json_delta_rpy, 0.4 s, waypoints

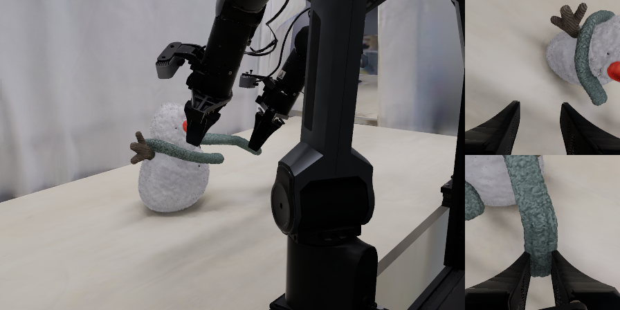R 376 -82 110, 35 32 -88, 48 -87 -13, 19. L 322 147 182, 44 -6 -90, 41 -87 26, 40. Camera -272 784 370, 61 -75 -26, -77 -63 0

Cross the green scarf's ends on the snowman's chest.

{"right": {"position": {"x": -30.6, "y": 41.1, "z": 21.4}, "rotation": {"roll": 4.8, "pitch": 3.4, "yaw": -17.9}, "grip": 0.00}, "left": {"position": {"x": -14.0, "y": 60.3, "z": 11.2}, "rotation": {"roll": 3.8, "pitch": -5.3, "yaw": -19.4}}}
